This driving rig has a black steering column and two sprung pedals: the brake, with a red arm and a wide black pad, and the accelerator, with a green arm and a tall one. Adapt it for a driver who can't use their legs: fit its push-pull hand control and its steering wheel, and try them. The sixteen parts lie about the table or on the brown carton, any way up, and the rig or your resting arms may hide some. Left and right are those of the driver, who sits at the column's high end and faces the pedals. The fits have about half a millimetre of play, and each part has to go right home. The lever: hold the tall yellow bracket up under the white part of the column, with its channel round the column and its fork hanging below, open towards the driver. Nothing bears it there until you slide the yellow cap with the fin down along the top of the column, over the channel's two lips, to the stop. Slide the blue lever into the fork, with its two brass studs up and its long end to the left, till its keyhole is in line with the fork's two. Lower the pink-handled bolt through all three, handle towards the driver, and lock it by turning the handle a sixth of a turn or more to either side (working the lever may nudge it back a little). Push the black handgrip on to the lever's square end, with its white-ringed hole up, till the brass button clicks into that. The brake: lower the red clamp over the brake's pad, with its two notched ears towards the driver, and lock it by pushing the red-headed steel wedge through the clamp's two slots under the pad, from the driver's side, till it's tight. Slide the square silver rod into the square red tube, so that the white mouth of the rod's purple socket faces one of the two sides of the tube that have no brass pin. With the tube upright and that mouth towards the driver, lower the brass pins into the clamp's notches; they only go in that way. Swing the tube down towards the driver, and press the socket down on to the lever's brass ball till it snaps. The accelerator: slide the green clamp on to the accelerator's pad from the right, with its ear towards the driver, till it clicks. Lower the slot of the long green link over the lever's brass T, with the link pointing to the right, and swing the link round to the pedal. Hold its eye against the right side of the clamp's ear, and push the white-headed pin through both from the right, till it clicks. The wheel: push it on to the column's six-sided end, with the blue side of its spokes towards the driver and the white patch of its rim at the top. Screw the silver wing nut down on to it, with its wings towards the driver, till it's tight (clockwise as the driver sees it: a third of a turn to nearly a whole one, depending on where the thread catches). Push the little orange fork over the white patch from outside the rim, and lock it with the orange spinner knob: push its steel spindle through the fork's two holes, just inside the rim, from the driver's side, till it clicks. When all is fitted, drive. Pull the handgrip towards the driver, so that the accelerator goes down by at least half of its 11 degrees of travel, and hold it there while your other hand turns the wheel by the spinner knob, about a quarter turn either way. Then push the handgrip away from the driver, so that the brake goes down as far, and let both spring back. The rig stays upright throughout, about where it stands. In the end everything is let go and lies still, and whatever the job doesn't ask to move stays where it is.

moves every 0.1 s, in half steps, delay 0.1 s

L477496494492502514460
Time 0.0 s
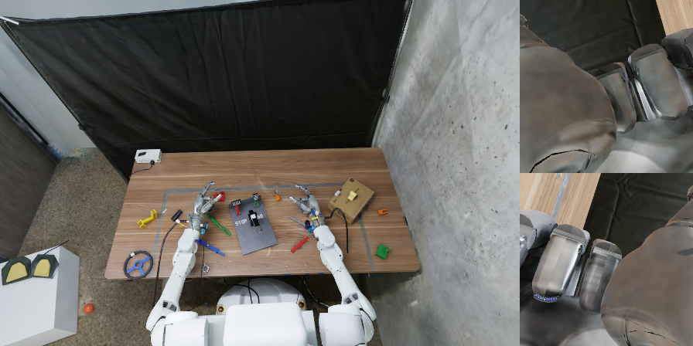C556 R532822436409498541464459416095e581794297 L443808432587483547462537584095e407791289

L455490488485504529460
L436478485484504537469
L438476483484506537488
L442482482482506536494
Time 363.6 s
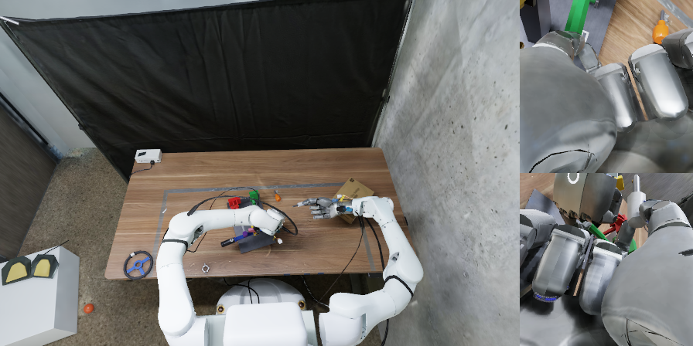C556 R539791406406470483532406488012e610751319 L495824405441551562578556529000e429735349

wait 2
L500500500500500500534
L500500500500500500534
L500500500500500500522
hold
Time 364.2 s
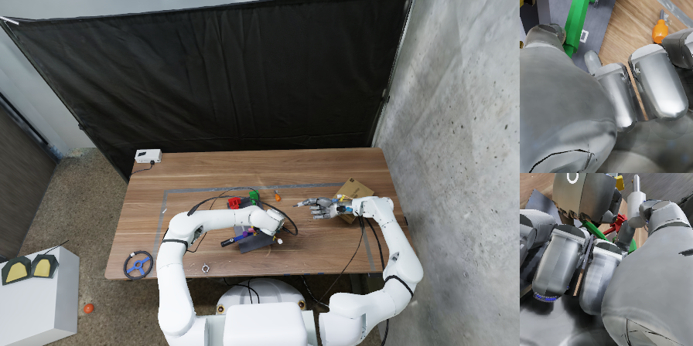C556 R539791406406470483532406488012e610751319 L495824405441551562578555529030e429735349

hold
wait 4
L496504503494500503500
L493508507489500506500
L492502510491500506500
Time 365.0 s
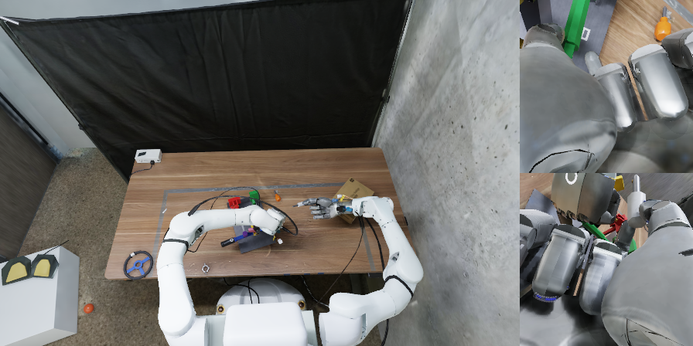C556 R539791406406470483532406488012e610751319 L495825405440552561577557527031e430735349

L490500514493500505500
L492504512489500508500
L494502509491500506500
L492500512491500506500
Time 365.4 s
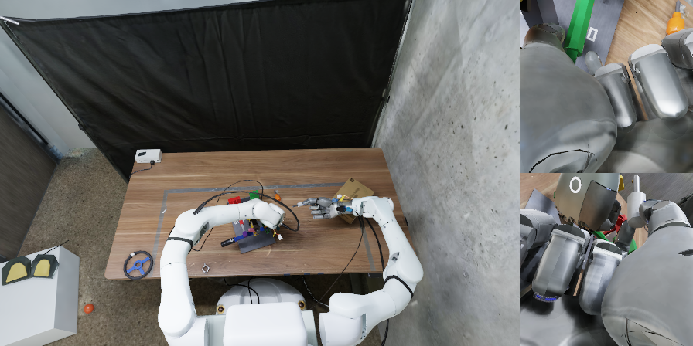C556 R539791406406470483532406488012e610751319 L494826406438553558575562522031e435733350

L490504512487500506500
L492502512493498505500
L495498507
hold
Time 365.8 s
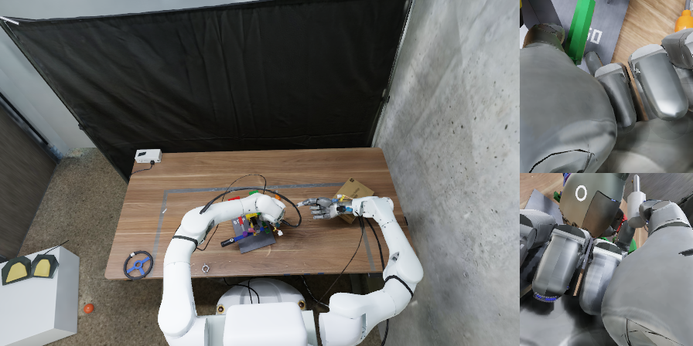C556 R539791406406470483532406488012e610751319 L493827408437554555573566519031e439732351

hold
hold
L500498502500500500468
L498498502500500500468
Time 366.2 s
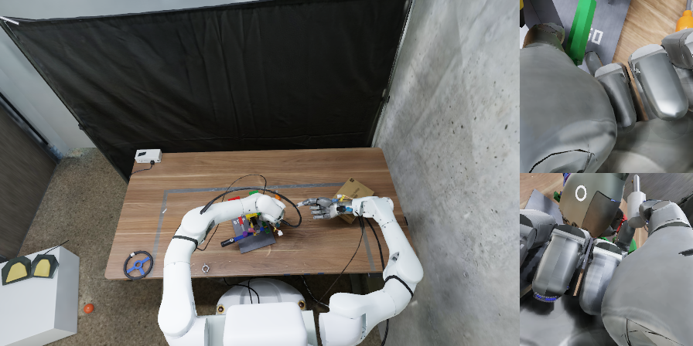C556 R539791406406470483532406488012e610751319 L492827408436554555573566519022e439732351

L498498502500500500489
L498498502500500500489
L498500500500500500489
L498500500
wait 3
L504500501500508500490
L509500502500514500490
L509498502502516502490
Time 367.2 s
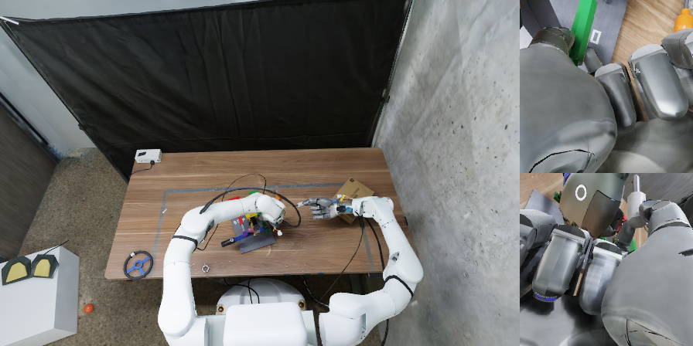C556 R539791406406470483532406488012e610751319 L493827408438555557573566516014e439732351

L506496501504516501490
L504494497509510504490
L501492496514502508490
L503492495516500507490
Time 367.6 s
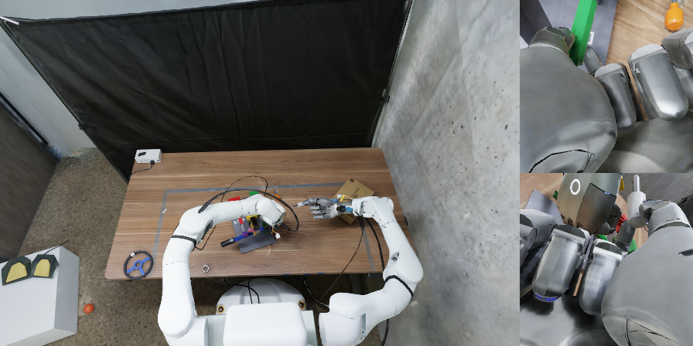C556 R539791406406470483532406488012e610751319 L494826408442550564573567514014e438731351

L503492493516502507490
L503498493509502504490
L503502493
L501504496
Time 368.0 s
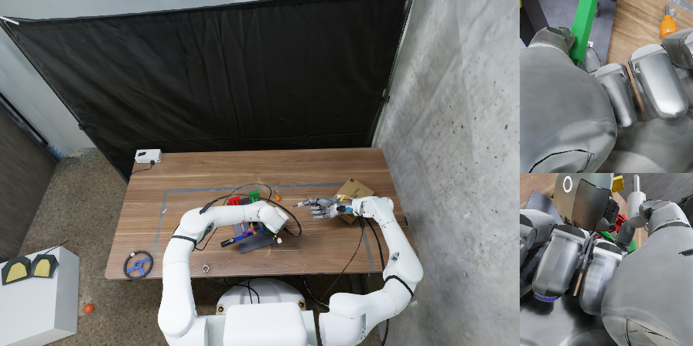C556 R539791406406470483532406488012e610751319 L494824408440542568570569519014e438732351

L501502496
L501502496
L502504498
hold
hold
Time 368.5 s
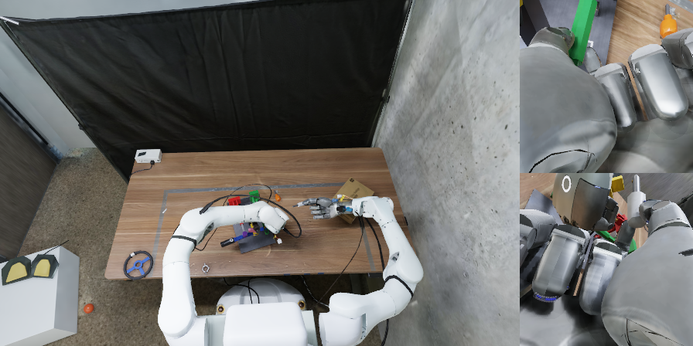C556 R539791406406470483532406488012e609751319 L494824408440542568570569519014e438732351

hold
hold
R480518514497502496491
R460536528495506495491
R449542534493508495491
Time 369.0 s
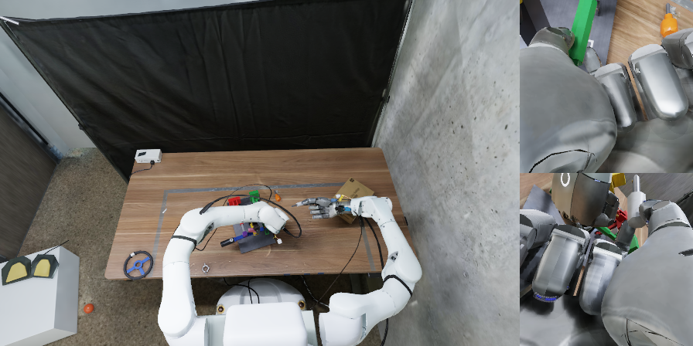C556 R537794408405472485530405488012e608752321 L494825407440542568570569519014e438732351

R452542535492508491491
R452542537492506489491
R452536537494506491491
R452538537494506491491
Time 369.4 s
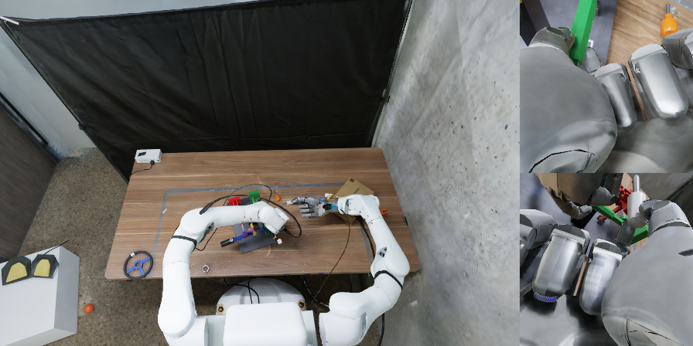C556 R527803415403477491524403492012e601757327 L494825408440542568570569519014e438732351

R452540535494504489491
R450540536494502487491
R452540537493502485491
R452540539495502483491
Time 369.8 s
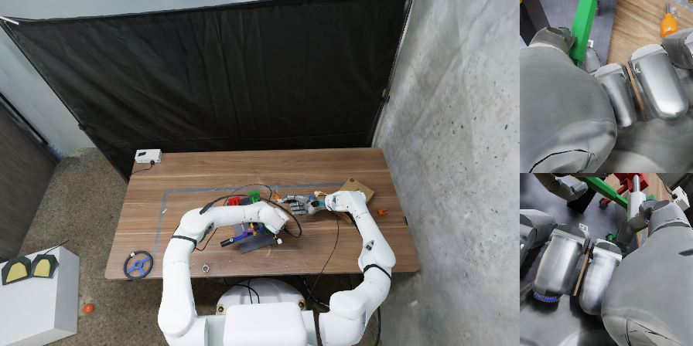C556 R517812422401485495515401496012e592759334 L494825408440542568570569519014e438732351

R456536537495502485491e447480546
R472520523496502491491e465480531
R481520520498500488491
R481522520498500488491
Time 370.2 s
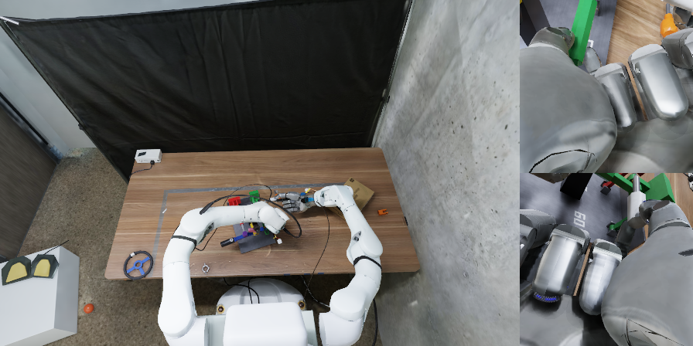C556 R510818428400494496506400499012e583757341 L494825408440542568570569519014e438732351

R475518519498500490491
R482514515499500492491
R490512512499500494491
R490508510499500496491
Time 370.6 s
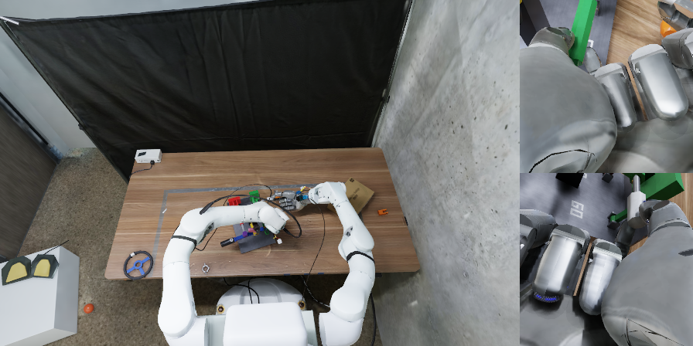C556 R506822431400500496500400500012e577755345 L494825408440542568570569519014e438732351

R492508510499500496491
R492508510499500496491
R492508510501500494491
R492506510
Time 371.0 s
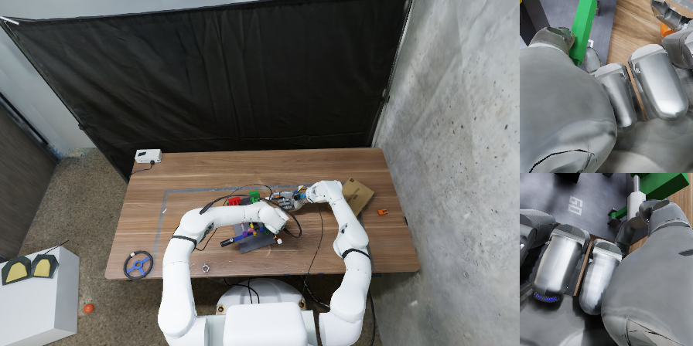C556 R504824432400502496498400501012e572754347 L494825408440542568570569519014e438732351

R495502507
hold
hold
hold
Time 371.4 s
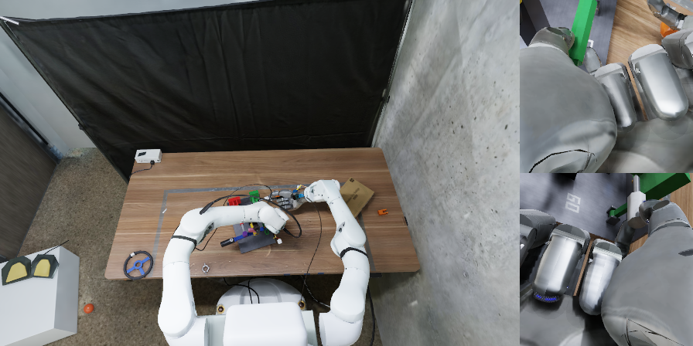C556 R503824433400504496496400500012e570753348 L494825408440542568570569519014e438732351

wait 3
R495500497498500498491
R489500494
R484496493498502498491
R484496493
R493500495
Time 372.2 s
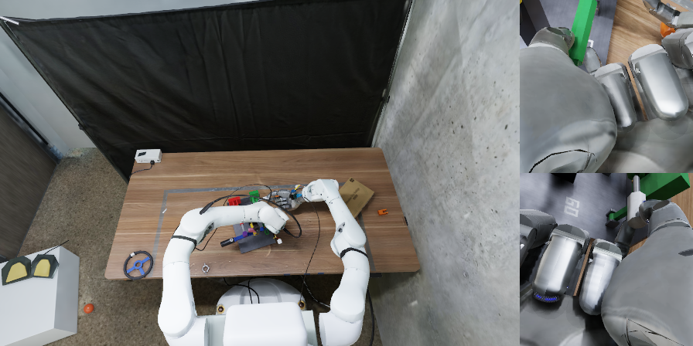C556 R501824433400505497495400501012e570753348 L494825408440542568570569519014e438732351

hold
hold
hold
L498500498500496500490
L495500497500494500490
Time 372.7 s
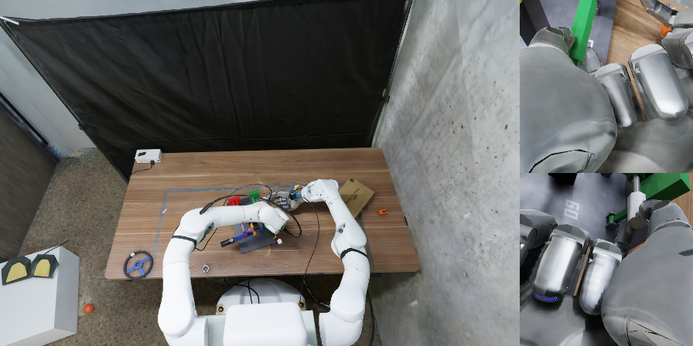C556 R501824433400505497495400501012e571754347 L494825408440542568570569519014e438732351

L497500496
hold
hold
hold
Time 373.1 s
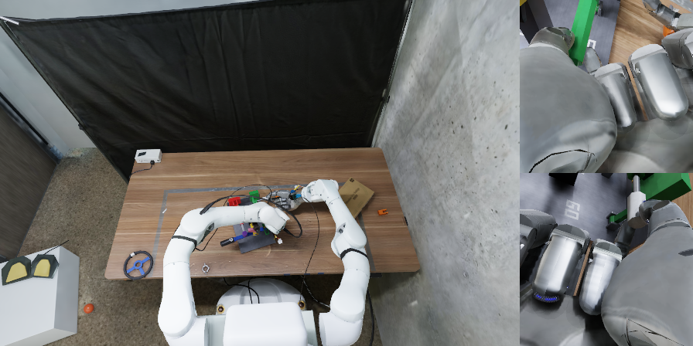C556 R501824432400505497495400502012e571754347 L493825407439542567570569521014e438732351

R498500498496502499491
R495500497496504499491
R491498498
R491498496
R493500495
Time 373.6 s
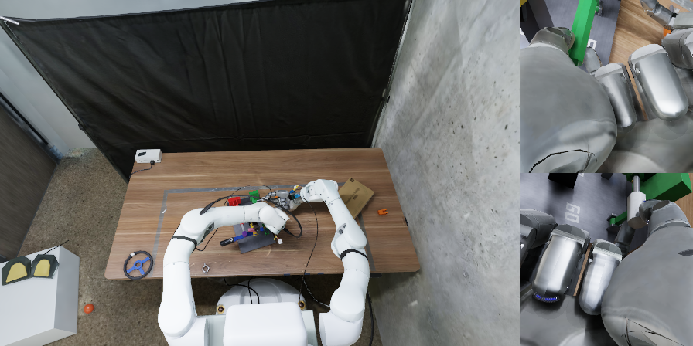C556 R500824432400506499494400503012e571755347 L493825407438542566570569521014e438732351

R500500500
R500500500
hold
hold
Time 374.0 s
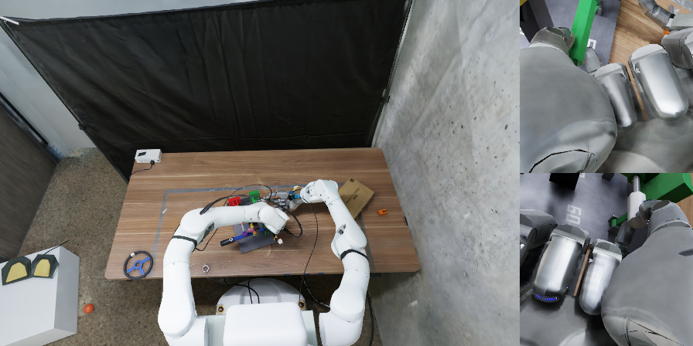C556 R499824432400505499495400504012e571755347 L493825407438542566570569521014e438732351

hold
R496498501
R494496501498500498491
R492496499
R489498498
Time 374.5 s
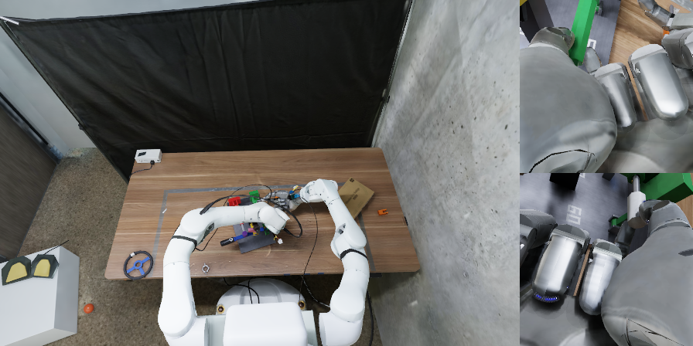C556 R499824432400506499494400505012e571755347 L493825407438542566570569521014e438732351

R500500500
hold
hold
hold
